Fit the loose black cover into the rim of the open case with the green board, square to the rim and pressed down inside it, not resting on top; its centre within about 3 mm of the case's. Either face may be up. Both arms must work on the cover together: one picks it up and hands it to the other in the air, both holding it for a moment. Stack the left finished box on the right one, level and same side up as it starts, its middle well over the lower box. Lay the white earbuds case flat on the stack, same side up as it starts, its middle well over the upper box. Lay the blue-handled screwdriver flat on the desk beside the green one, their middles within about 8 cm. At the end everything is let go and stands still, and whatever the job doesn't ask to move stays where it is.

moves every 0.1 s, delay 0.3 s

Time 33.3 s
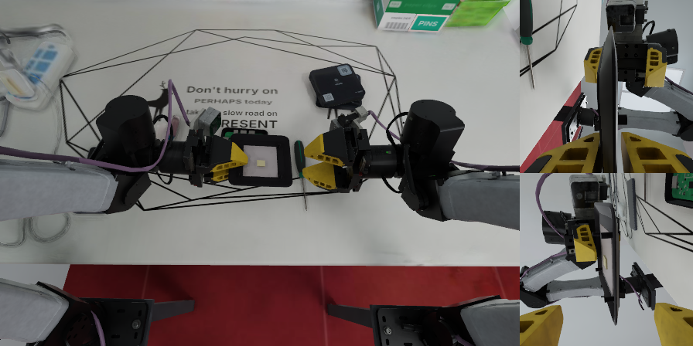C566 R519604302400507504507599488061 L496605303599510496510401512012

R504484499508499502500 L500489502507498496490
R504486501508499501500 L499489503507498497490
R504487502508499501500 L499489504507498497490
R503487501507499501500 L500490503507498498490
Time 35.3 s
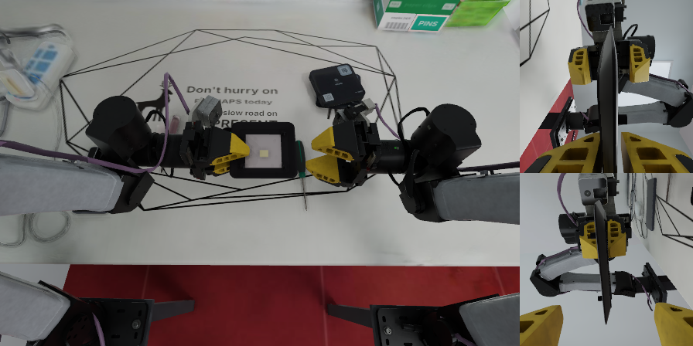C566 R520599302400500503500600494061 L497598303600501496501400503012

R501495501 L500502502
R501494501503500501500 L500502502
R501494501503500501500 L500502502
R501494501503500501500 L500502502
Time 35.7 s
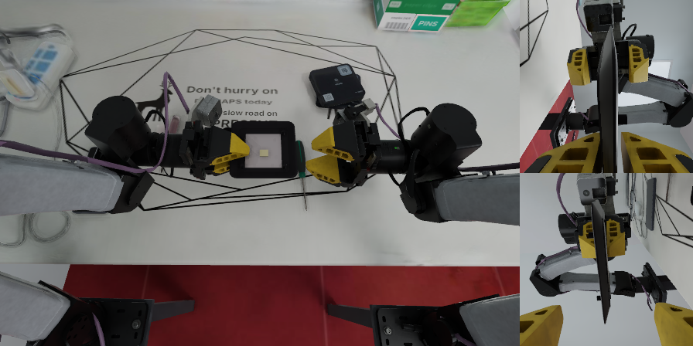C566 R520598302400500503500600494061 L497598303600501496501400502012

R501495501 L500502502
R501495501 L500502501
R501496501 L500502501
R501496501 L500502501
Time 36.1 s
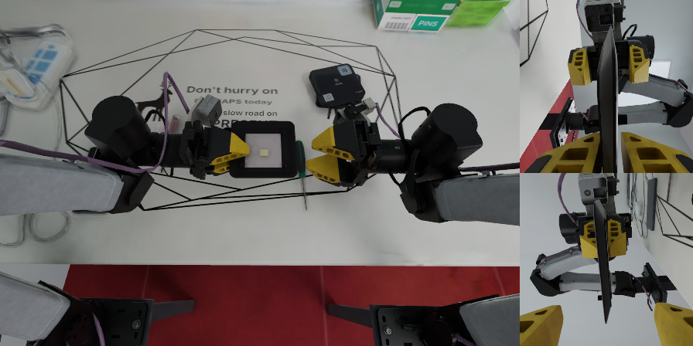C566 R520598302400500503500600495061 L497598303600501496501400502012

R501496501 L500502501
R501496501 L500502501
R501496501 L501502501
R501496501 L501502501
R501497501 L501502501
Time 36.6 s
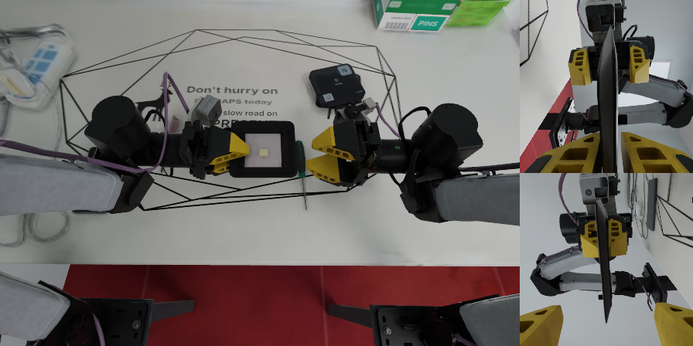C566 R520598302400500503499600495061 L497598303600501496501400503012

R501498500
R501498500
hold
hold
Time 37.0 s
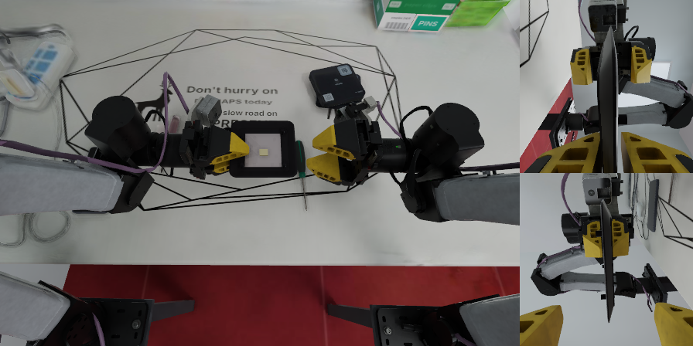C566 R520597302400499503499600496061 L497598304600501496501400503012

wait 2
R490502505497498501500
R481506511494497502500
R482507511494498502500
R479508505494499501500
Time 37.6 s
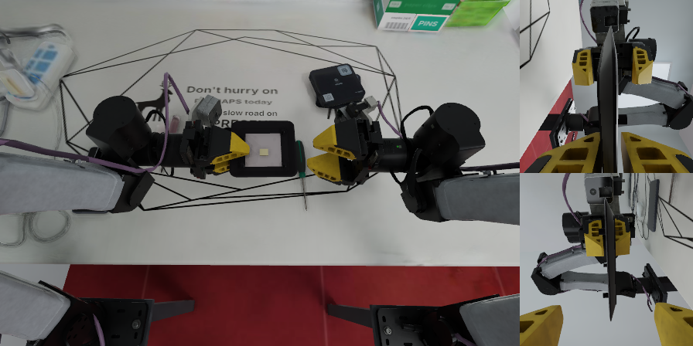C566 R520597303400499503499600496061 L497599304600501497501400504012

R480504501497501500500
R482503502
R483505503498502500491
R486507504497503499491
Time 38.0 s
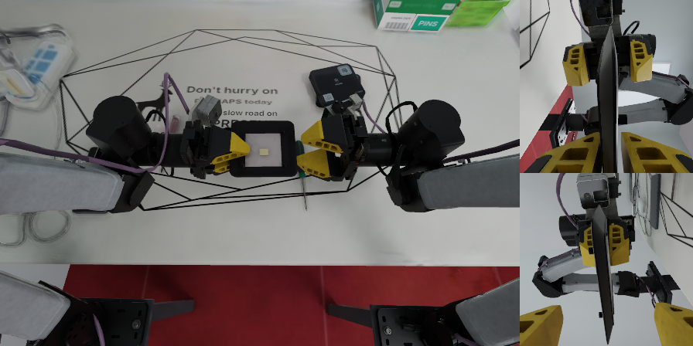C566 R515598305400498499498600492061 L497599304600501497501400504012

R487508504497503499494
R488507504497503499483
R489508504497503499483
R492509504497502499460
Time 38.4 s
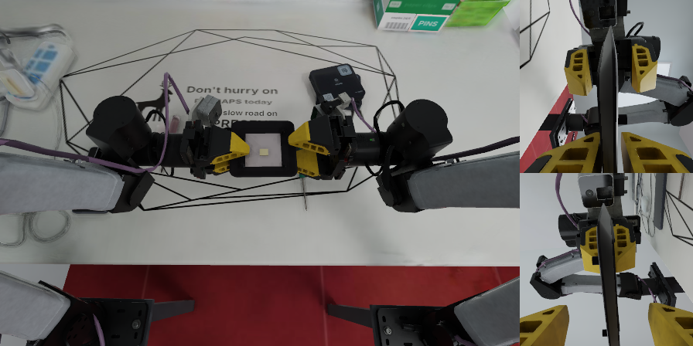C566 R511598304400497499497600493053 L497599304600501497501400504012

R494510503497502498464
R496509503497502498481
R497507503496502499489
R497507503495502499489
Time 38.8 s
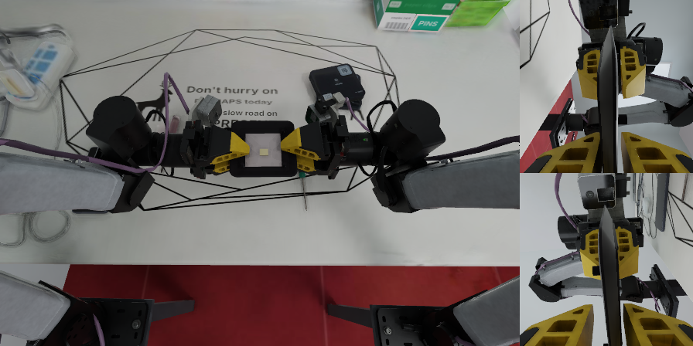C566 R508597305400497499497600494016 L497599304600501497501400504012

R497507503495502499489
R499503504498502499490
R501498505501501499490
R501498505
R500499503
R500499502
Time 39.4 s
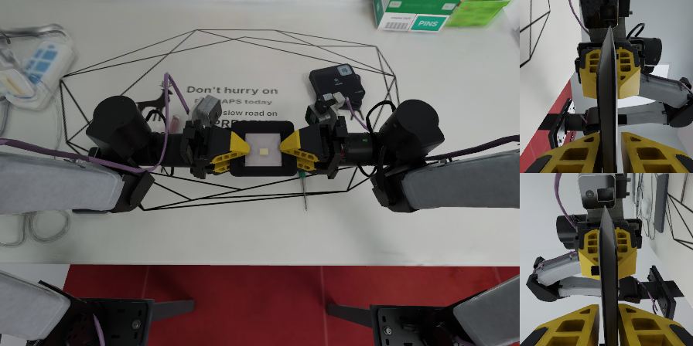C566 R508598305400497499497600495012 L497599304600501497501400505012

R500499502
R500499502
R500499502
R500499502
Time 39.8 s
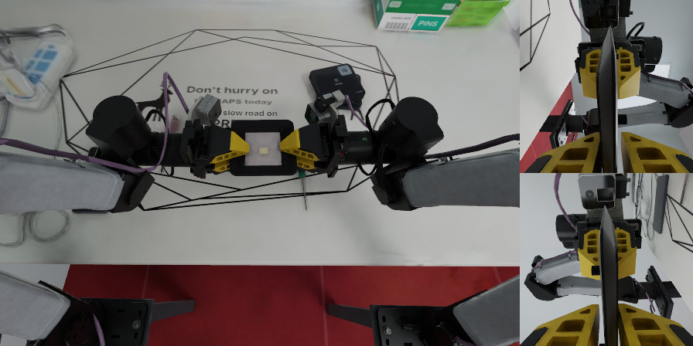C566 R508598305400498499498600497012 L497599304600501497501400503012

R500499502
R500499502
hold
hold
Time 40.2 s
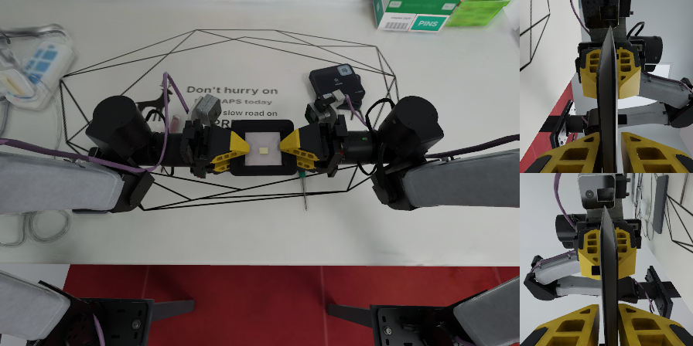C566 R508598305400498499498600497012 L497599304600501497501400503012

hold
hold
L499501499500500501535
L499501499500500501535
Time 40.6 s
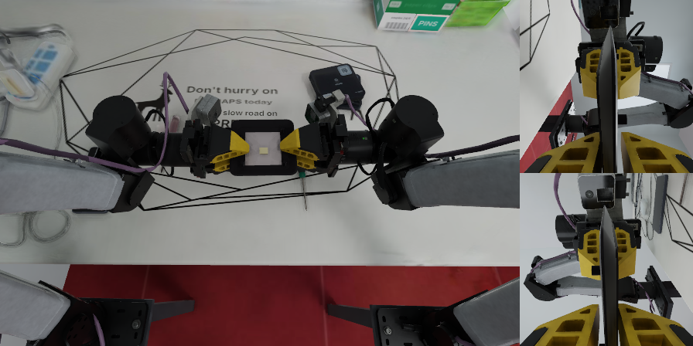C566 R508598305400498499498600497012 L497598304600501497501400504012

L500500499499500501526
R500500498504500500490
R500500496504499500490 L500498499
R500500496505499500490 L499497499
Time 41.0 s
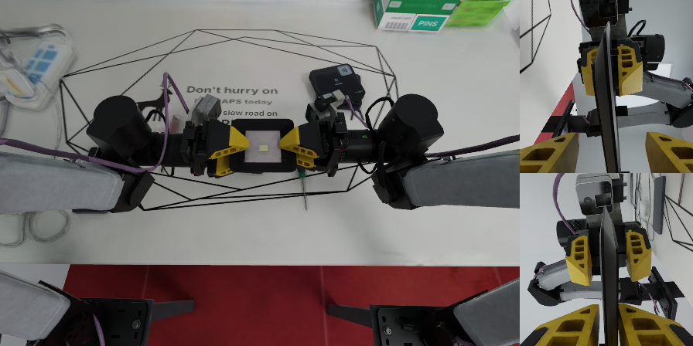C566 R508598306400498501498600492012 L497599304600502497502400502045

R500500496505498500490 L499497499
R500501496504498500490 L489497497
R500502496504498500490 L478497495497500499500
R500501496505498500490 L465498496497495500505
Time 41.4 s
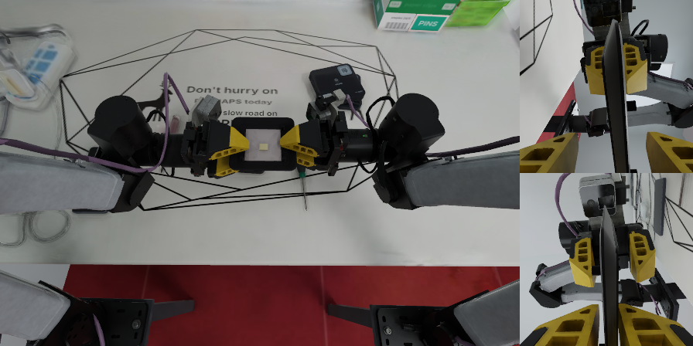C566 R508597306400498501498600491012 L497600304600502497502400502045

R500501496505498500490 L457500497497490501505
R500501496505498500490 L467498496497492501500
R506500496504499500490 L468500499497488502500
R512498497504500500490 L467505502496483503500
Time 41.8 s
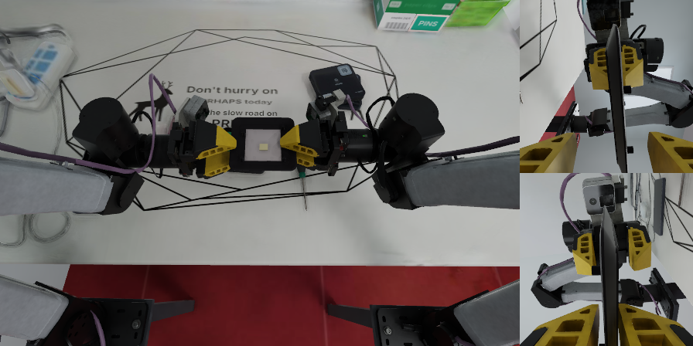C566 R508597306400499501498600491012 L490600305600502502502400502048

R504500504503502498490 L461509503495478504500
R494504509501503495490 L460509506495475505500
R485510513500503492490 L462511508495475506506
R480511517500503490490 L463513508494474507506
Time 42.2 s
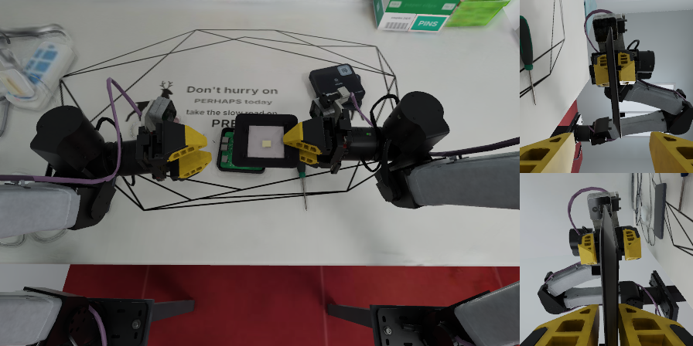C566 R510596308400498504498600493012 L478598305599503516504400500049

R480520518498503488490 L464516507492474508500
R481530518496503485490 L464518506491474509500
R482534517495502483490 L464520506490474509500
R482538516494501482490 L464523505489474510500
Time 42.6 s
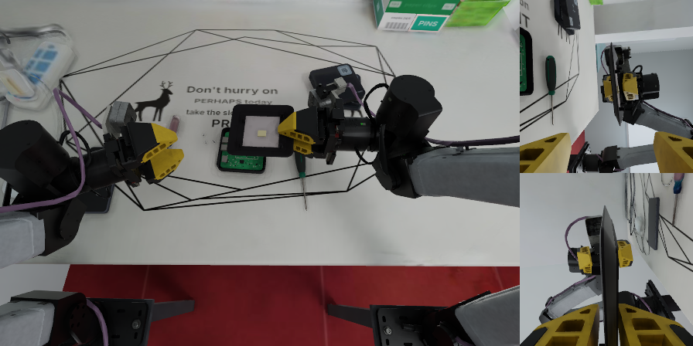C566 R507596313400504508504600493012 L466598308591508541509400499055

R483539513495500480490 L464523505489474510500
R483538510495499480490 L463521505490475511500
R484539509496497478490 L462520504490475512506
R484543509497495477490 L461519503490475512506
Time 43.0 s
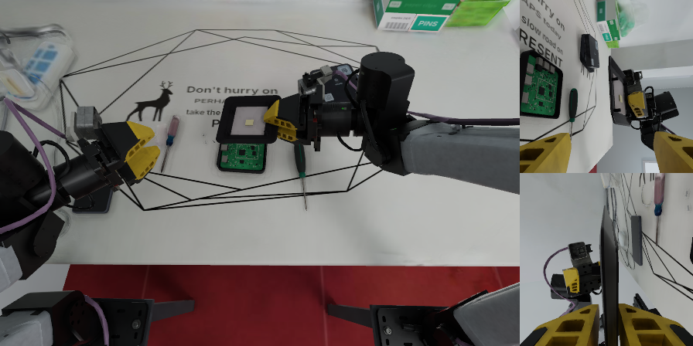C566 R501599321402518512517598491012 L455598310577516562519402502055

R487551505497494479490 L461516502490475513500
R492556499496494483490 L463513502491477512500
R496551493496495487490 L470509503492481509500
R498544491497496492490 L480507502494487505500
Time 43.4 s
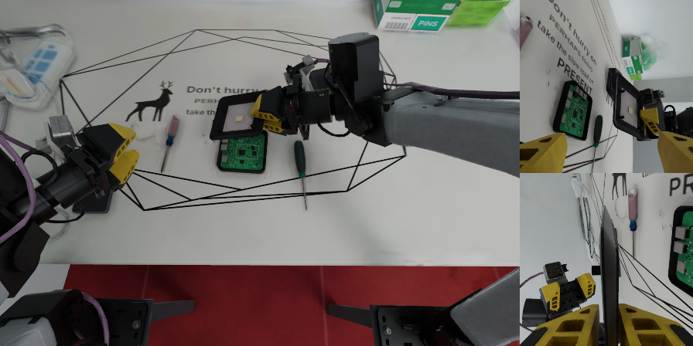C566 R495604327407535512535593491012 L445602311558528577530405512060

R497533493499496496490 L488505501496492502500
R497529493500496498490 L492500501498495500500
R497528493500496499490 L494497502499496499500
R497524492499496499490 L495496502499497499500
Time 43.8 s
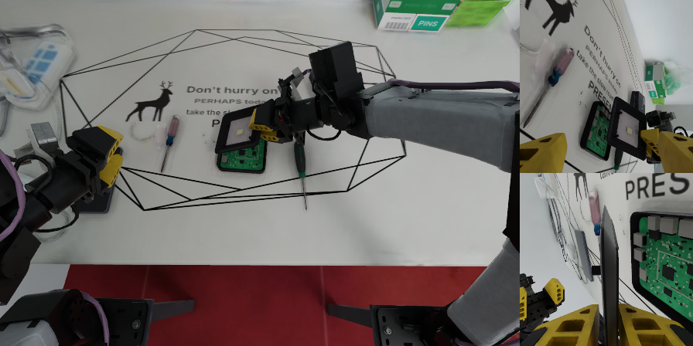C566 R495616327412547509546588489012 L438605311542538582537410522060

R497521492499496500490 L496496502499497498500
R497515493500496500490 L497496502500497498500
R497512494501496500490 L497497503500497498500
R498510495501496500490 L497497503500497497500
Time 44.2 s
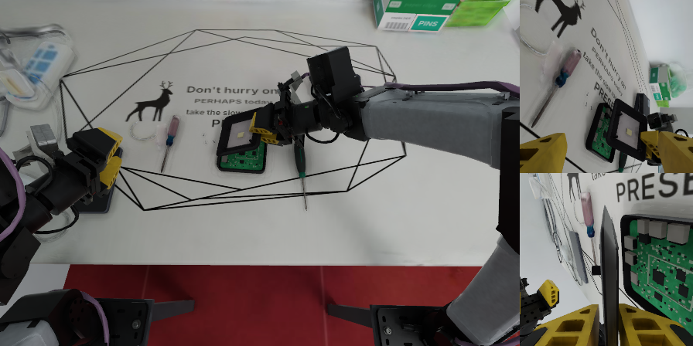C566 R495618327413548509547588489012 L437606311541539582538411524060

R498507496501497500490 L498498503499497497500
R498504497502497501490 L498497504500497497500
R498504498502497501490 L498497504500497497500
R498503497502497501490 L498495504501497497500
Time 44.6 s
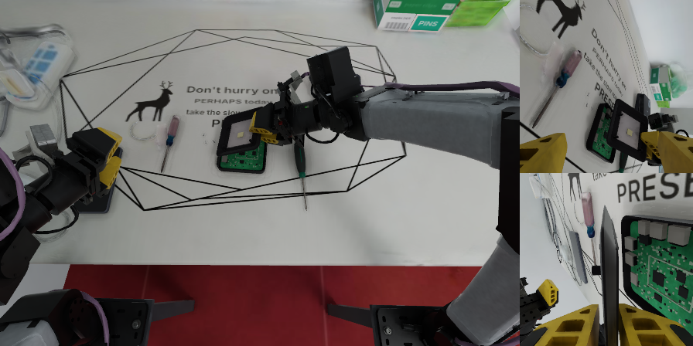C566 R495618327413548509547588491012 L437606311541540582539411524060

R498503497501497501490 L498495503501497497500
R497503497501497501490 L498495503501497497500
R497503496501497501490 L498495503500497497500
R497503496501496501490 L498496503500497497500
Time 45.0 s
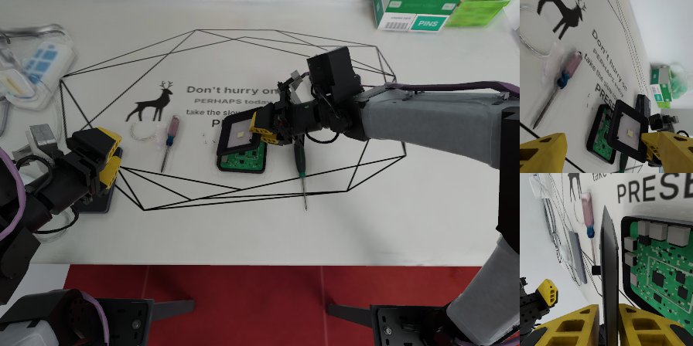C566 R495618327413548509547588491012 L436606311540540583539411524060

R497503496501497501490 L498495503500497497500
R497503497501497501490 L498495503501497497500
R497503496501497501490 L498495503501498497500
R497503497501497501490 L499495503501498497500
R497503496501497501490 L499495503501498497500
R497503496501497501490 L499495502501498497500
R497503497501497501490 L499495502501498497500
R498503497501497501490 L499495502500498497500
R498503497501497501490 L499496502500498497500
R496507489500495502490 L488499502499491500500
R495510482499493502490 L478501501497485504500
R496518482499493502490 L469505500495481509500
R497524484498493502490 L464506498493479512500
R496522487498493502490 L461507499491479514505
R495522489499494502490 L459510498489478515505
R495521488498494502490 L459514497488479516500
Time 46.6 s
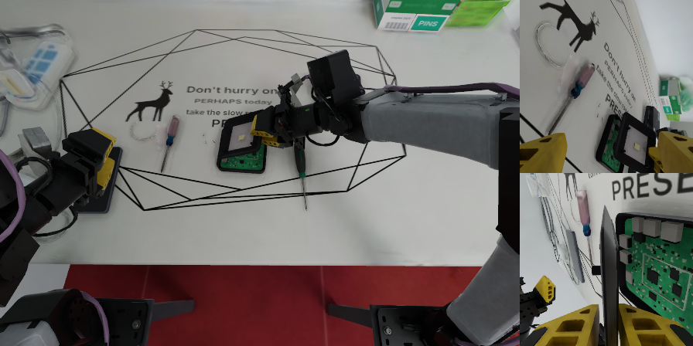C566 R495620326413549508548587491012 L432608311529544585541414530060

R496519488498495502490 L459517495487479516500
R496518488498495502490 L460515494487480516500
R496518488498495502490 L460510494488480517500
R496517488498495501524 L460504494489481518500
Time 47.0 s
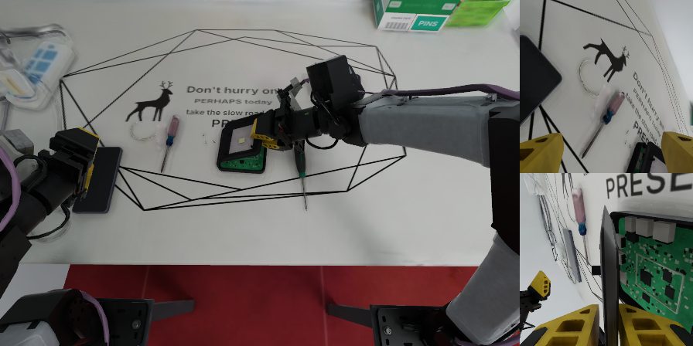C566 R495622326413548508548587492012 L421610311507554584548424544065

R496517488497495501524 L460502493490481519500
R498507491498496498523 L460502492490482519506
R499497494499497494500 L460502490489482519506
R501499493499497490500 L460500490489482519500
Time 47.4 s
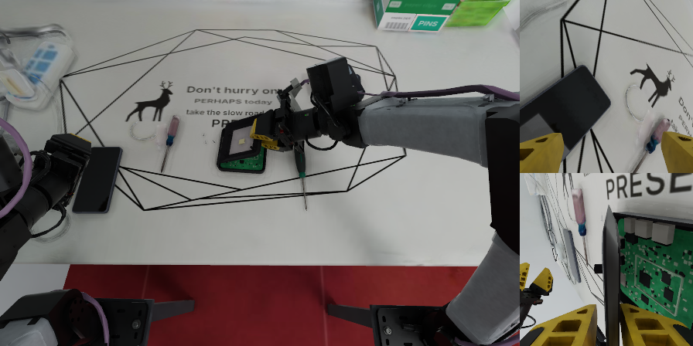C566 R495623326413548508547588492025 L411615309484564575552441562065

R502499494500496488500 L459499490489482519500
R504516490497496483500 L459497491490482519500
R506532488494495479500 L460496491491482519500
R507536487493496479500 L460495490490482520500
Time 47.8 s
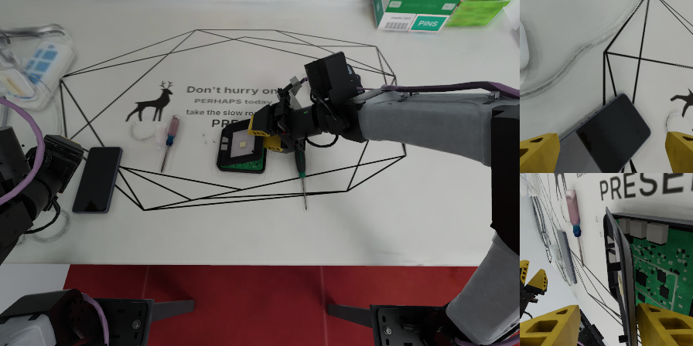C566 R496622327416553508552585491038 L401617307463567564553459574070

R508537486493496480500 L460495490490483520500
R515527485494497487500 L459503488489483520505
R519512486496497493500 L459512486488483519505
R520506488498497497500 L463520488490485517500
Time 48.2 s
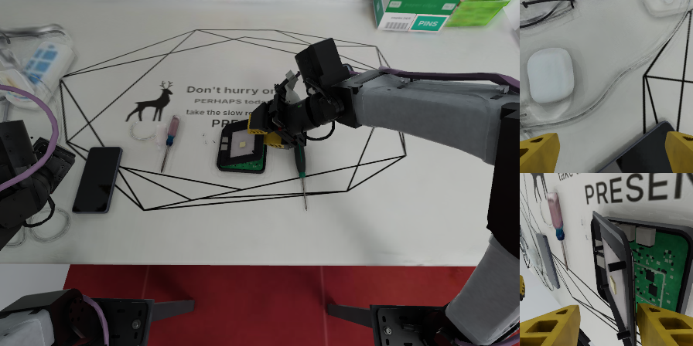C566 R497624327425566507565575492038 L391619305445567549550479584070

R519504488498497499500 L469524490493488514500
R515503489498497500500 L476520492497491511500
R510502489498496500496 L483516495500493507500
R507502488497496500500 L487512498503494505500
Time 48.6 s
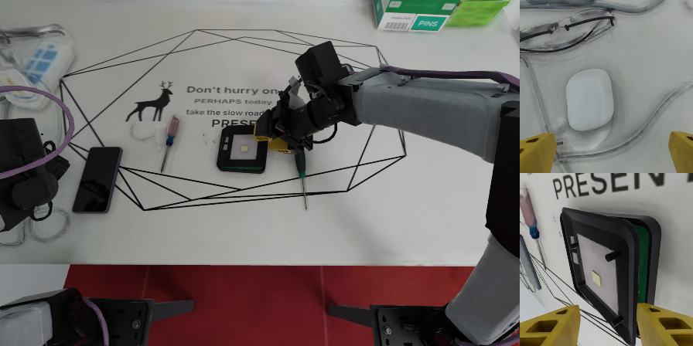C566 R501626325430572505571570490038 L381625302430563533542500591074

R506500487497496501500 L490513498504495503500
R504499488497496501500 L492513495503495503500
R502500488498496501500 L493508494503495502500
R501502488497496501500 L495503495503496502500
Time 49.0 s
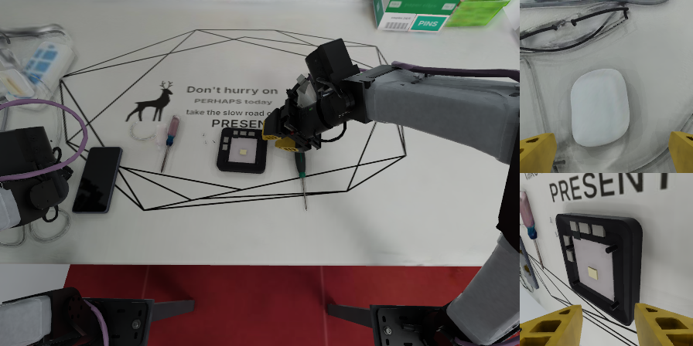C566 R505626325431572506572569491035 L377632302426561529540505592074

R499505489498497501500 L495497495503496502500
R498507490498497501500 L496496494503496502500
R498508490499498501500 L496494494503496502500
R497509492 L496492494504495503500
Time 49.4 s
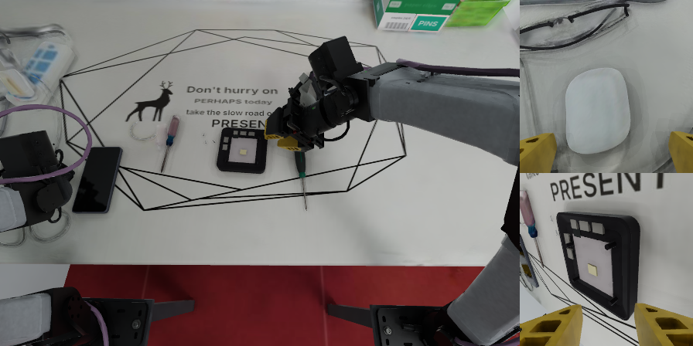C566 R505625325431573506572569491035 L376634303425559530540504592074

R497510493500499501500 L495490495505495503500
R497508495 L495491494505495503500
R497508494 L496493494504495502500
R497507493 L496495493503495502500
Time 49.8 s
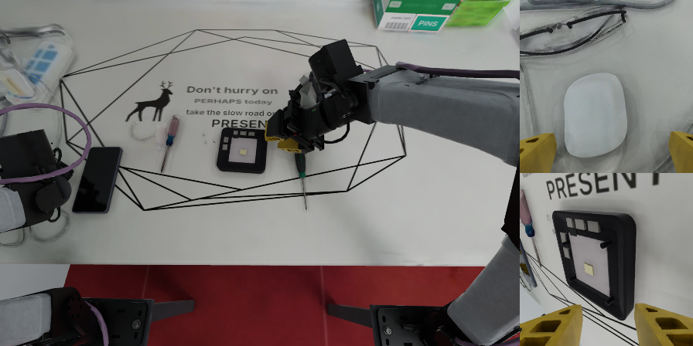C566 R506626325431573506572569491035 L376632304425558531540503592074

R497507492 L496497492502495502500
R498507491 L496498491502495501500
R498507491 L496498492502495501500
R498505492 L496498492502495501500
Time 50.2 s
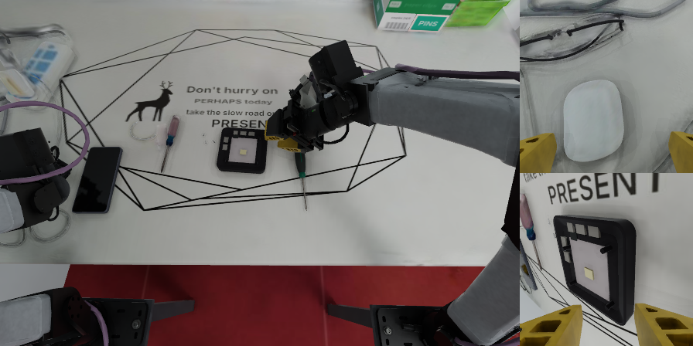C566 R506626326431572508572569491035 L376631304424557532540502592074

R497503494 L497499492502495501500
R497503494 L497499491502495501500
R497503494 L497499491502495501500
R497503494 L497499491502495501500
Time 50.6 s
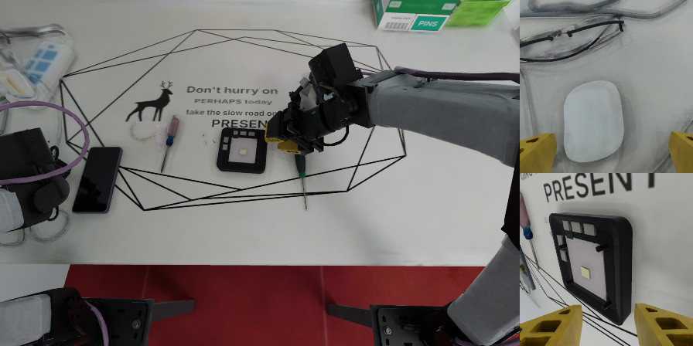C566 R506627325431572507572569491035 L375630304424557532540502592074

R497503494 L497499491501495501500
R498503494 L497499491501495501500
R498502495 L497499492501495501500
R499501497 L497500493501496501500
L497500493501496501500
L498501493501496500500
L498501493501496500500
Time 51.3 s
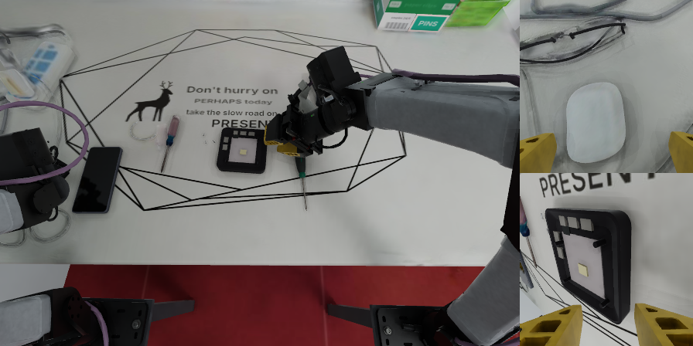C566 R505628324432573506572569491035 L375630304424556532540502592074

L498501493501496500500
L498501493501496500500
L498501493501496500500
L498501493501496500500
L498501493501496500500
L498501494501497500500
L498500495
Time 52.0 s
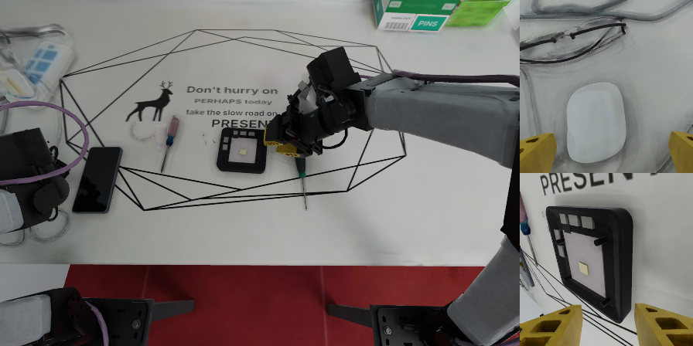C566 R505628323431572506572569491035 L375630304423556532539502592074

L499500497
hold
hold
hold
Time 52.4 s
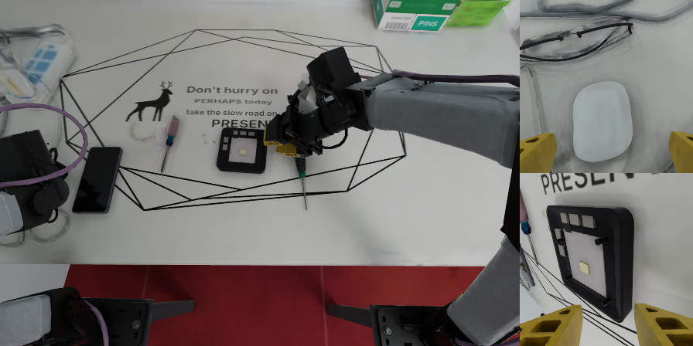C566 R505628323431572505571569491035 L375630303423556531537501593074

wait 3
R489500502496499493486 L498513496498500499500
R478500503492498487486 L496526493496500498500
R468505506492498481480 L493530495496500498500
R468517503492500476487 L493527502498502498500
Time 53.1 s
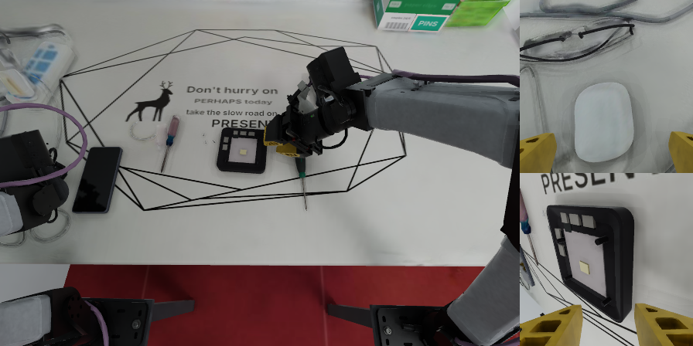C566 R505628323431572505572569491031 L375630302422555530537501593074

R481532496491503475486 L493516511502503499500
R492538495492505476493 L494513514504504499500
R504539496493505482500 L497515511501504498500
R509537500496505487500 L500517508499505498500
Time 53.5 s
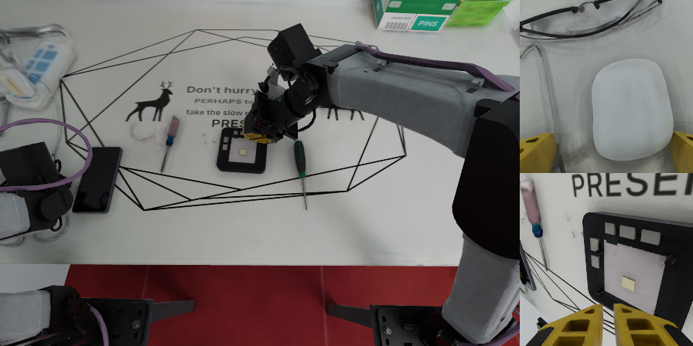C566 R491624326439579501579561496003 L372638298422558524533505594074

R510530502497505492500 L503516505497505497481
R509527502498504494500 L504516502496505496481
R508526502498504495500 L506516500495505495460
R507525502498503495500 L506516499494505495460
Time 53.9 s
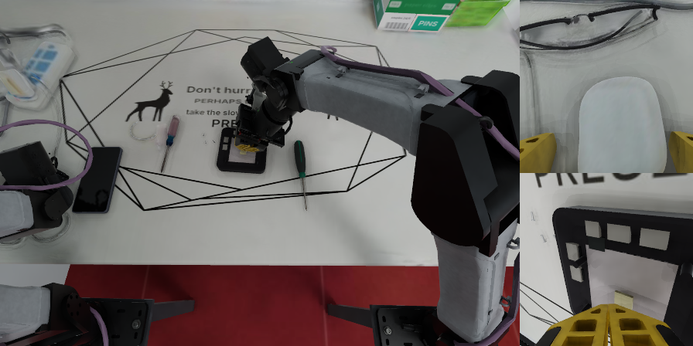C566 R489632324450587498586550494000 L369639301420554527532500595071

R507526501497503495500 L506516498494505495460
R508527500496503494500 L506516498494505495460
R509527500496503494500 L506501502496505496460
R509527499496503493500 L505487506498505497490
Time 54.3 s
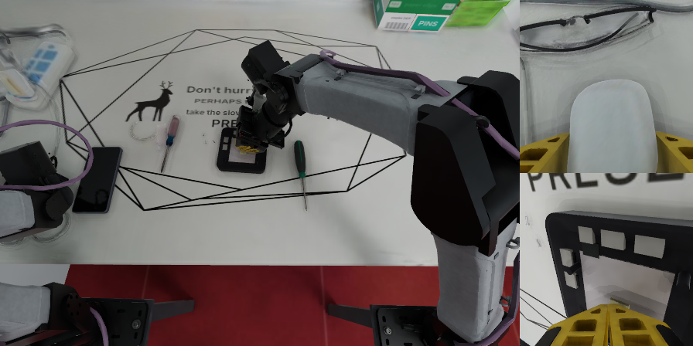C566 R488633325449586499586550494000 L369639302420553528533499594051

R509527499496503493500 L505482508498505497490
R510503501498504495500 L510470514500507498490
R510478504499504496500 L517463518500509498490
R520462504499506496500 L532459522499515497490
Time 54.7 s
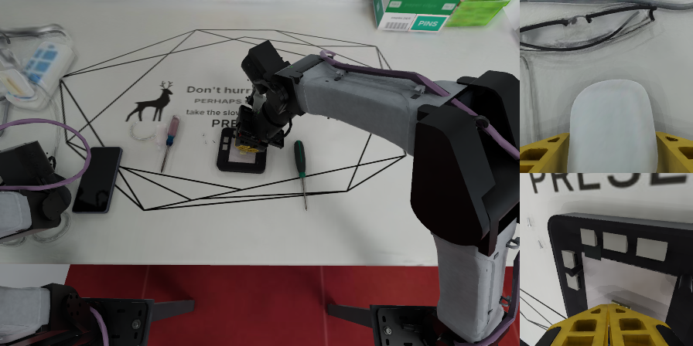C566 R488633325449586500586551494000 L370637301421555528534500594051

R527447505500508497500 L545459525498519496490
R536448504501509497500 L548471524496520495490
R541457502500510497500 L547482520495519495490
R543470498498510496500 L544488517494517495490
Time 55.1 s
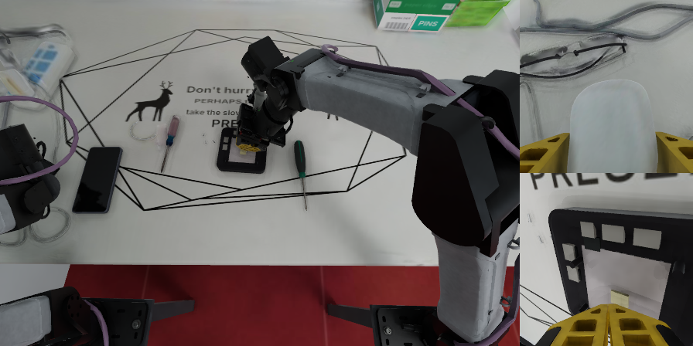C566 R490630324451587499587549492000 L375624306423553536541497591051

R533487494496507495500 L532492513496512496490
R534493492496507494500 L532488516499512496490
R537492493497507495500 L535487519500514497490
R543487493497508496500 L544484523501517497490
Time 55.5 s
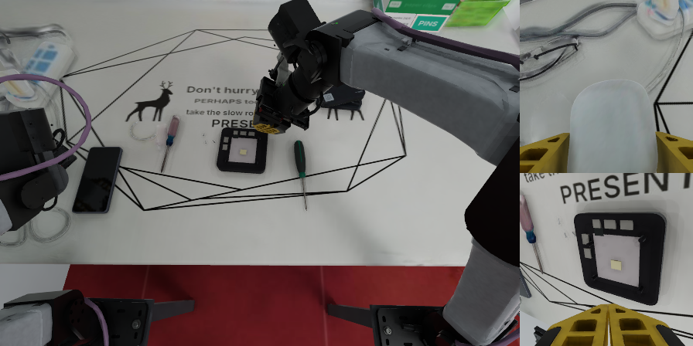C566 R500615326450586505585551487000 L388617311432557547557500582051

R535486497499507497500 L534484521502513497490
R535486497500507497500 L534489520501513497490
R536490493499507497500 L537495521498514497490
R542491491497508497500 L546498523496518498490
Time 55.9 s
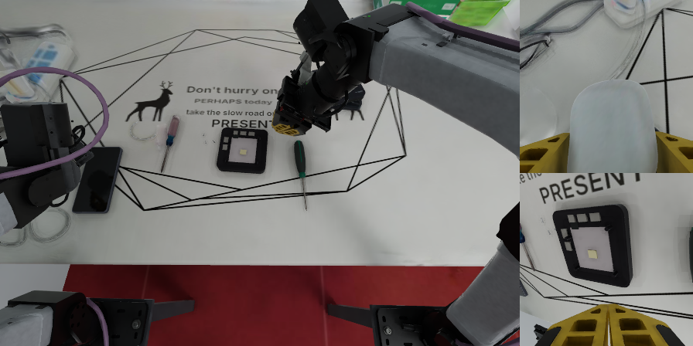C566 R509612324452587506585549481000 L399615315440559554567501574051

R546490493498509497500 L550497526497519497490
R546490493498509498500 L550494524498519497490
R544492490498508498500 L550492524500519497490
R531495491498505498500 L538492520500515498490
